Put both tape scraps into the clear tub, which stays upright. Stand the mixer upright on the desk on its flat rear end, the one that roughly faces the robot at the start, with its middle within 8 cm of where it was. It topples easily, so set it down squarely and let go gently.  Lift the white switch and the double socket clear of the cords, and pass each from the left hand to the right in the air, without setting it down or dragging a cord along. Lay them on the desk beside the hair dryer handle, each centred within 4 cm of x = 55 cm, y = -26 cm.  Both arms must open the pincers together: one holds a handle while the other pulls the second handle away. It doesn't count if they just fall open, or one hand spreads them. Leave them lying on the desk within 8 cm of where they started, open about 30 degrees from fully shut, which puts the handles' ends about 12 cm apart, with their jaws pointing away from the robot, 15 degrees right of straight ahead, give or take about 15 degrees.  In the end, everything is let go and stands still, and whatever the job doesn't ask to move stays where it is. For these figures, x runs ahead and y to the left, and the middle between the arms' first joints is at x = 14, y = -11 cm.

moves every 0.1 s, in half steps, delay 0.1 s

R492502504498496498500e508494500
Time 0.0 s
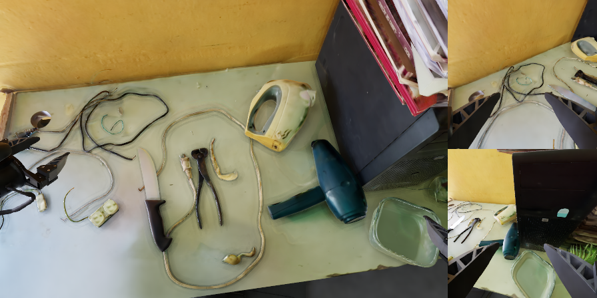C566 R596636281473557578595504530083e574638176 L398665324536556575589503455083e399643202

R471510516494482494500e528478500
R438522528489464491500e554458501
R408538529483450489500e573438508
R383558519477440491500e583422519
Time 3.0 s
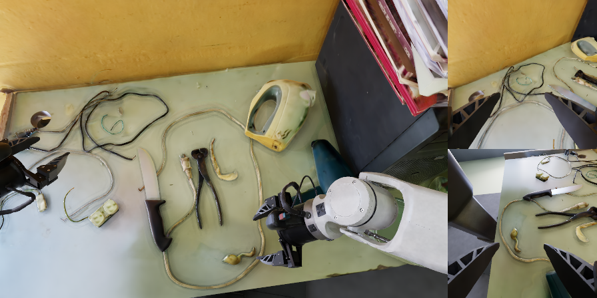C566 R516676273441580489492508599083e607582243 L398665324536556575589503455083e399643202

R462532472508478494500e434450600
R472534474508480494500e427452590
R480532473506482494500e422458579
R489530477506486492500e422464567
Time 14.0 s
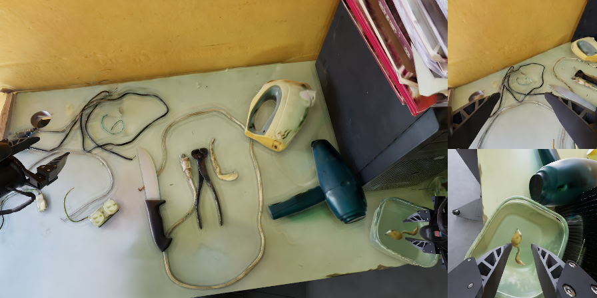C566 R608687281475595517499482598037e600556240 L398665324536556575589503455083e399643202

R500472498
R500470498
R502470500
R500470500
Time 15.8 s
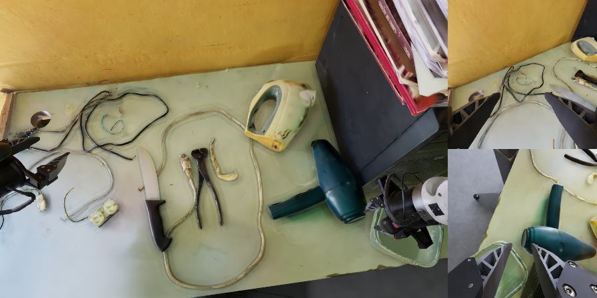C566 R577672283481598498446492584037e580539249 L398665324536556575589503455083e399643202

R384512429486430493500e428486544
R431510448490456497500e455494527
R471506476496482498500e481500513
R494502494
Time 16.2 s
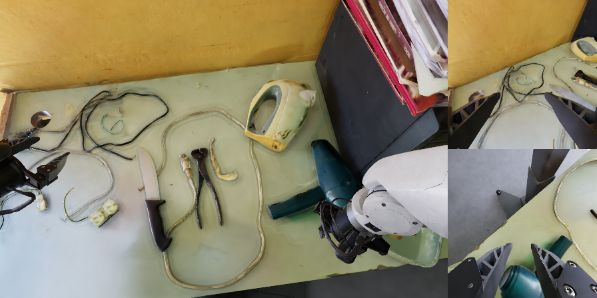C566 R557674273490598484417501556037e567536257 L398665324536556575589503455083e399643202

hold
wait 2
R499502510500496500500e496504508
R492508543504482500500e485512525
R481516585508464500500e475524546
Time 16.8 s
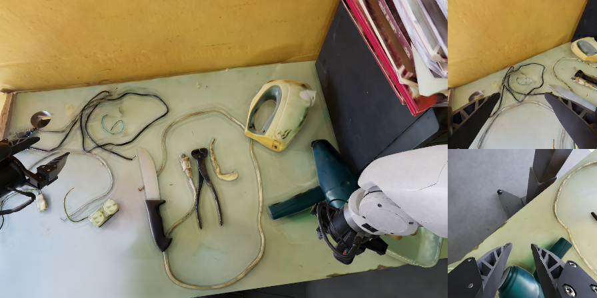C566 R556674274491598484415501552037e565537259 L398665324536556575589503455083e399643202

R457524619512450499500e464536562
R420532637512442503500e454550573
R380538637513436509500e448564577
R345542627513436515500e444572573
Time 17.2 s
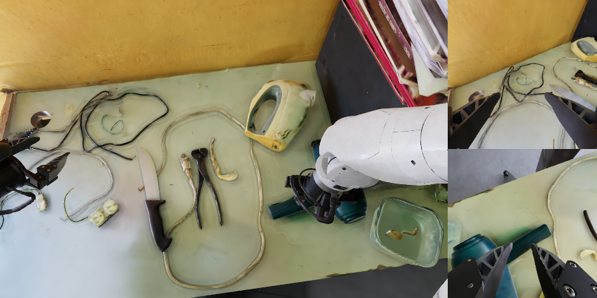C566 R545679298496599489402498517037e558545270 L398665324536556575589503455083e399643202

R320540605509440519500e444578567
R314534577507448522500e449578555
R329524554507458522500e456570541
R364516532505470518500e466556528
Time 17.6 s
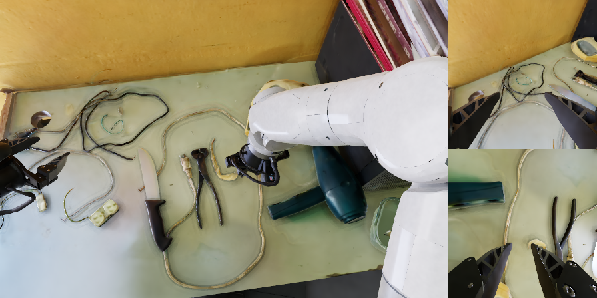C566 R510686317487599493404485476037e547559283 L398665324536556575589503455083e399643202

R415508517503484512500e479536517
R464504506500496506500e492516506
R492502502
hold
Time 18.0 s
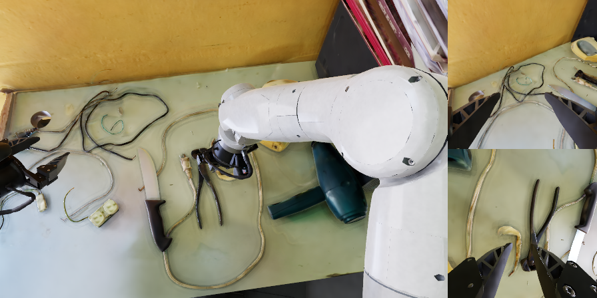C566 R496688321480598493408479465037e543565286 L398665324536556575589503455083e399643202

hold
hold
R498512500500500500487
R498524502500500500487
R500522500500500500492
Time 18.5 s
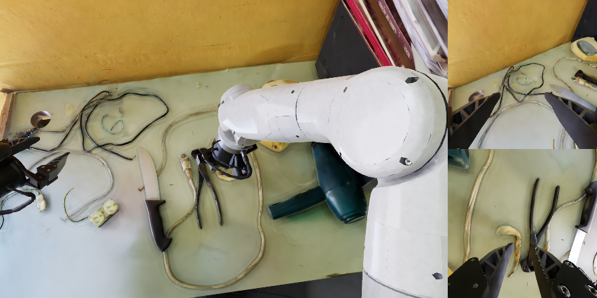C566 R495689321480598493409479466028e543566286 L398665324536556575589503455083e399643202

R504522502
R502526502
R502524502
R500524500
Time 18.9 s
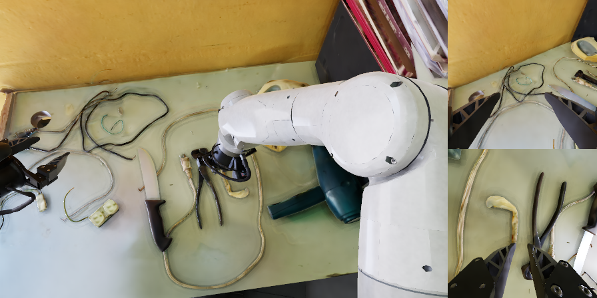C566 R495694321480598493408479466024e542570288 L398665324536556575589503455083e399643202

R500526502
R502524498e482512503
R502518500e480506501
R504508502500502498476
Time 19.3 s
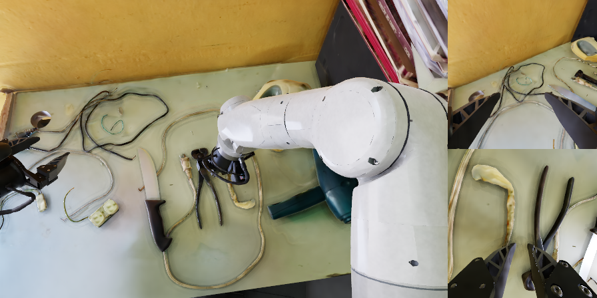C566 R494698321480598492409478466024e540573289 L398665324536556575589503455083e399643202

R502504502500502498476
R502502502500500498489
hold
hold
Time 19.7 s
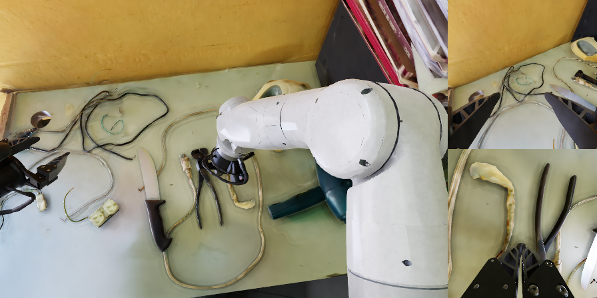C566 R494699321480598492408479466000e539573289 L398665324536556575589503455083e399643202

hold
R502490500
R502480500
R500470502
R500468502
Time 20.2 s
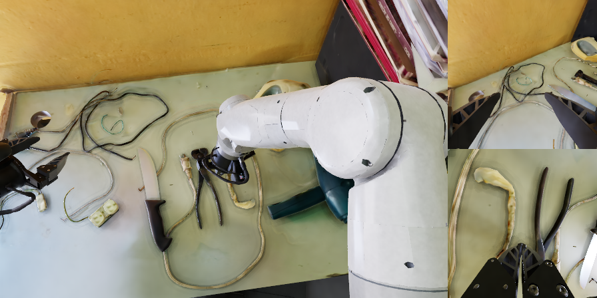C566 R495697321481598492408479466000e539572288 L398665324536556575589503455083e399643202

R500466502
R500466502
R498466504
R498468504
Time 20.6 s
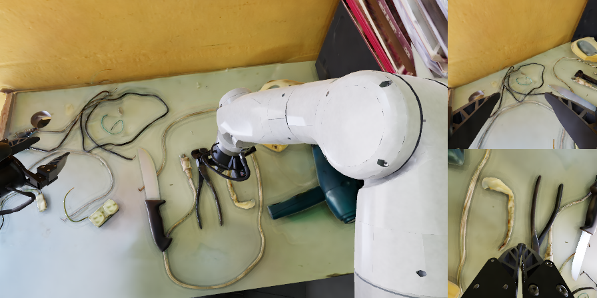C566 R495691321481598492408479466000e540567287 L398665324536556575589503455083e399643202

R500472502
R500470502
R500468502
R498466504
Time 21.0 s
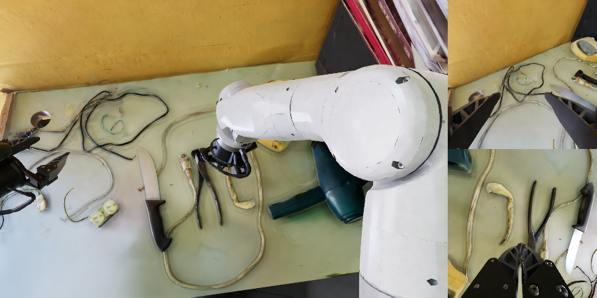C566 R495686321481598492408479466000e540563285 L398665324536556575589503455083e399643202

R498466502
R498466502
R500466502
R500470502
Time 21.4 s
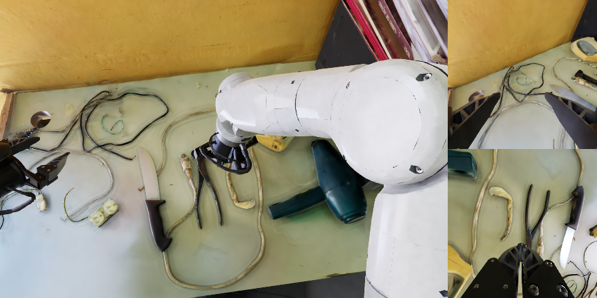C566 R495680321481598492408479466000e541559283 L398665324536556575589503455083e399643202

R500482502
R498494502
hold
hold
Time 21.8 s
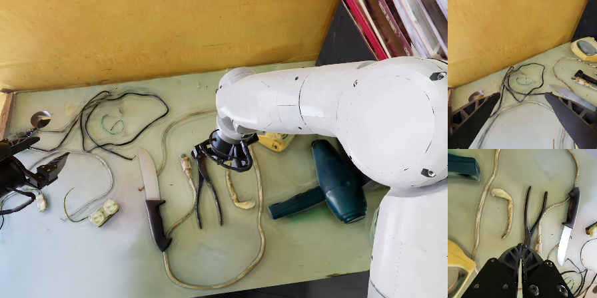C566 R495677321481598492408479466000e541557282 L398665324536556575589503455083e399643202

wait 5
R506506492502500498514
R511512483504502494508
R515516477504502492505
R515514479502500492500
R515516479502500492512
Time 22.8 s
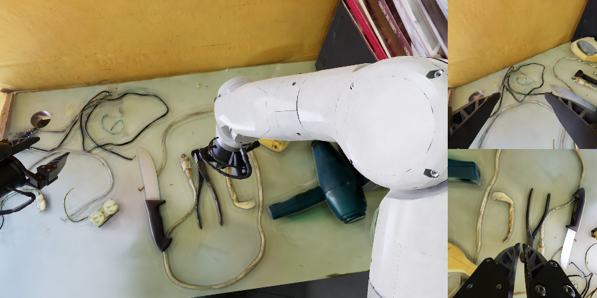C566 R497679318484599495407483467007e541556281 L398665324536556575589503455083e399643202

R515516479504500492512
R515516477502500494507
R515514481502500494500
R513512483502500494500
